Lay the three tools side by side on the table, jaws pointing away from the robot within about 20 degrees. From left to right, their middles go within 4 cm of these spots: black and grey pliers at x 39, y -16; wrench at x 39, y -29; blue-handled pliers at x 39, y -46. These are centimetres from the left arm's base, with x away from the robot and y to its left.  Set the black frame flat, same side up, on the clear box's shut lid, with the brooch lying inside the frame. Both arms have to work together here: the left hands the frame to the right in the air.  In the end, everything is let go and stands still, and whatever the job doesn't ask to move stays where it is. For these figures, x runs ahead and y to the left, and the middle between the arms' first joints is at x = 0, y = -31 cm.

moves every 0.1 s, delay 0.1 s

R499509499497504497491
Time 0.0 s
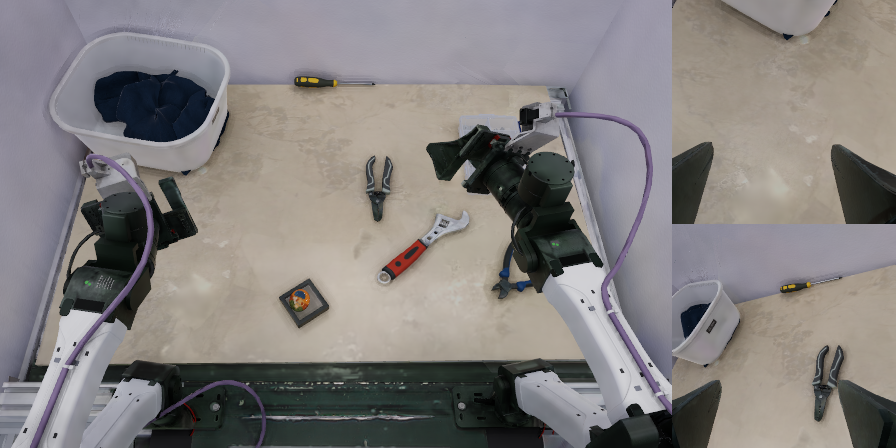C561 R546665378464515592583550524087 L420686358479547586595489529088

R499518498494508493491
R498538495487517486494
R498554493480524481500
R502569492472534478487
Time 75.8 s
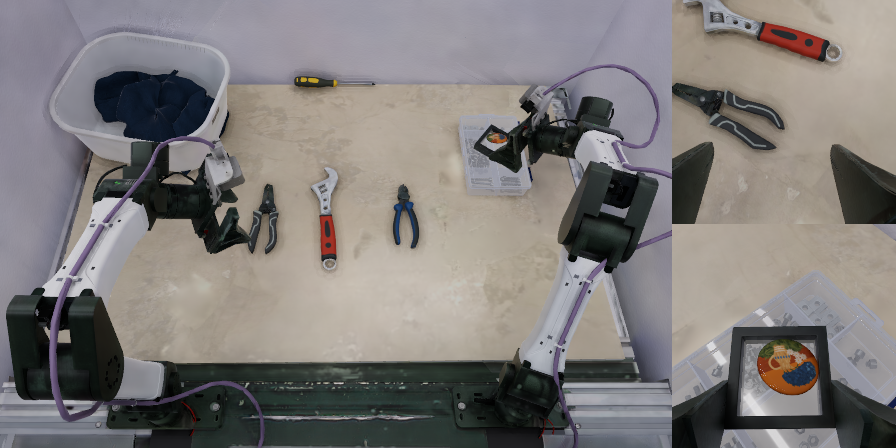C561 R589723426429544556562501578072 L456702366578555530537498407087

R501500500499500500514
hold
R500499500500500500516
hold
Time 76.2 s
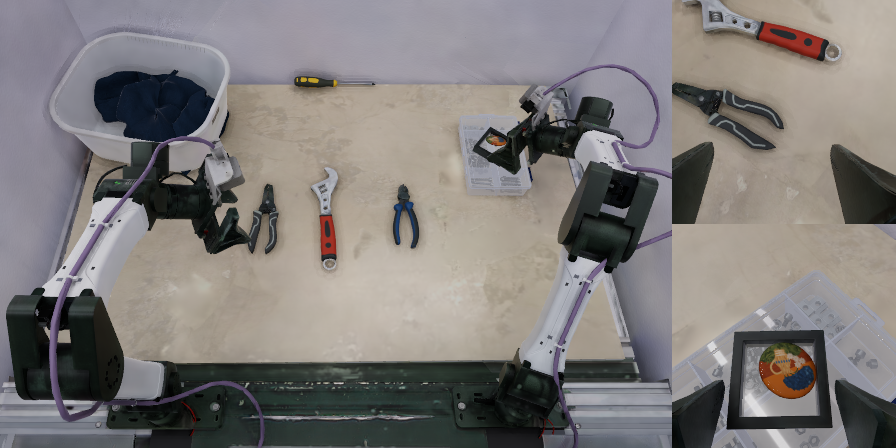C561 R589723426429543556562501578086 L456702366578555530537498407087

hold
hold
R502492499
R504485498
R504472497
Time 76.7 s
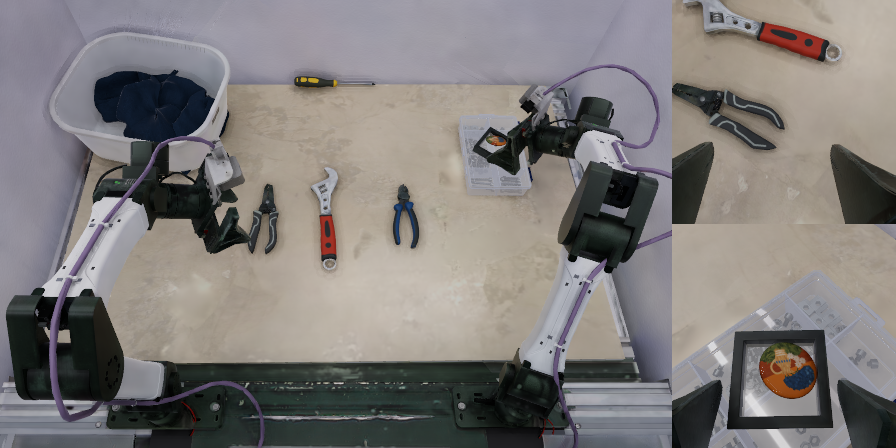C561 R588723425429544555562502578087 L456701366578555530537498407087

R504460498
R503445501
R501434501502500498500
R499436501503500498500
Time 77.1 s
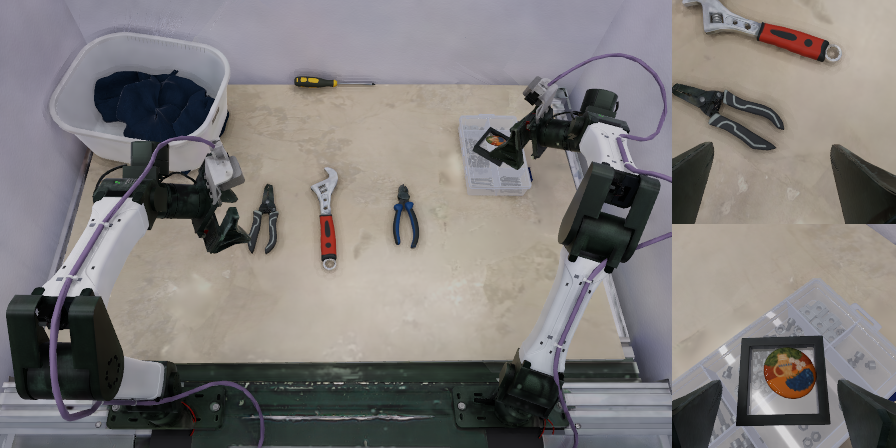C561 R589714427429544555562504578087 L456701366579554530536498407087

R497444499502500498500
R497464495
R498475494
R499483495
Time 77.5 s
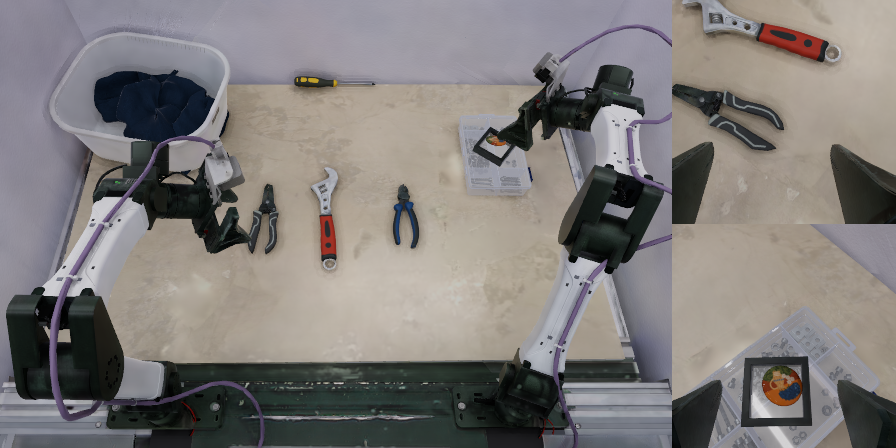C561 R589704427429544555562504578087 L456701366579554529536498407087

R499484497
R500483498503500498500
R500482499504500498500
R500482500504500498500
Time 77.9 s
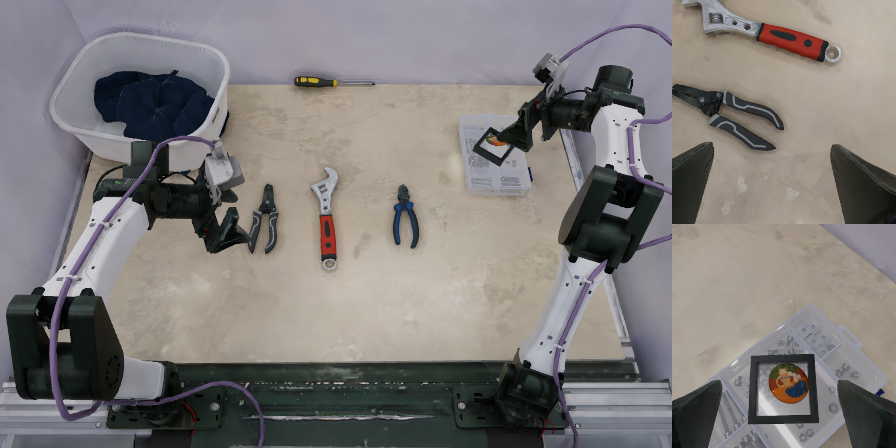C561 R589705426429545554562505578087 L456701366579554529536498407087

R500484500504500498500
R501489501503500498500
R501496501
R501502501
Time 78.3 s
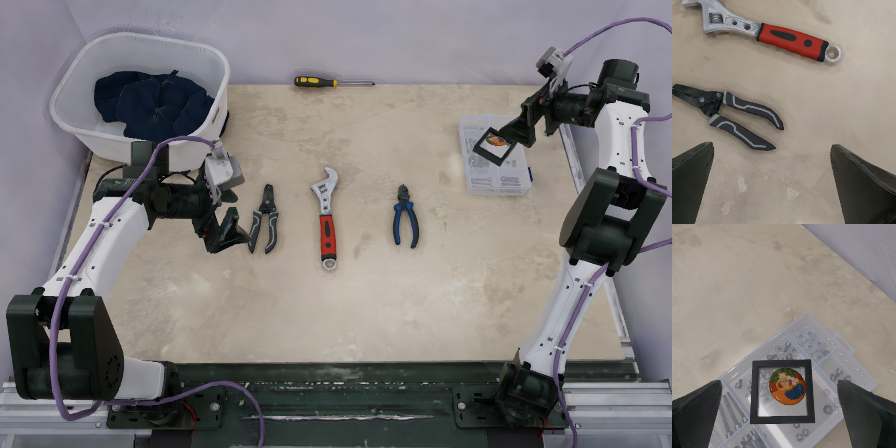C561 R589699426429543556562501578087 L456701366579554529536498407087

R501505500
R500506500
R501505500
R501505500
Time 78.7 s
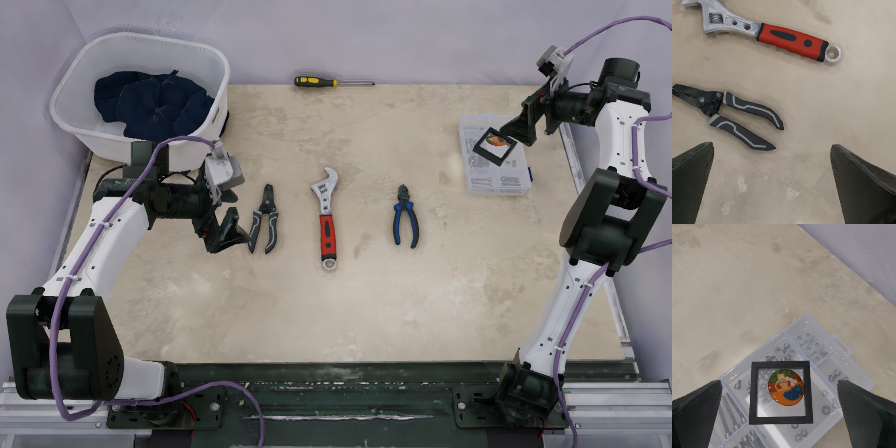C561 R589699426429543556562501578087 L456701366579554529536498407087

R500505500
R500505500
R500505500
R500505500
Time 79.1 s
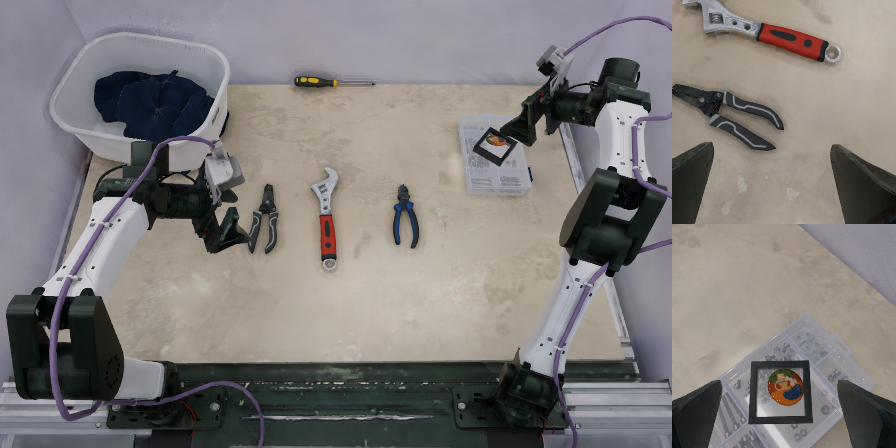C561 R589699426430544556562501578087 L456701366579554529536498407087

R500505500
R500504500
R500504500
R500504500
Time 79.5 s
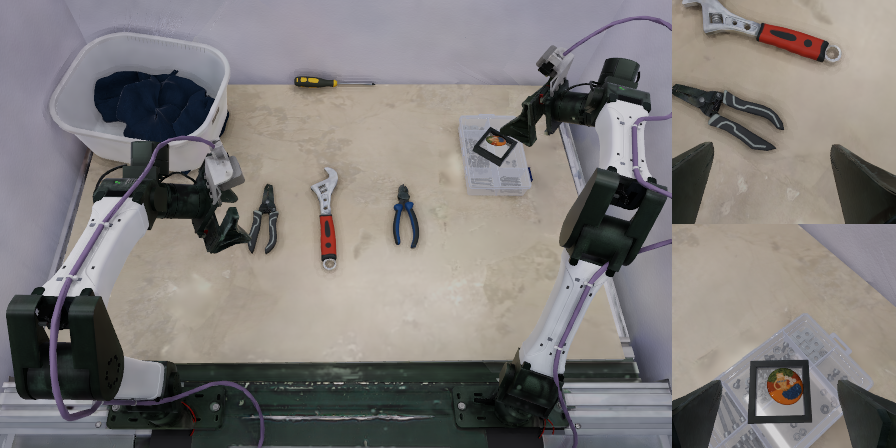C561 R589699426430544556563500578087 L456701366579554529536498407087

R499504500
R500504500
R500504500
R500504500
R499503500
R500503500
done
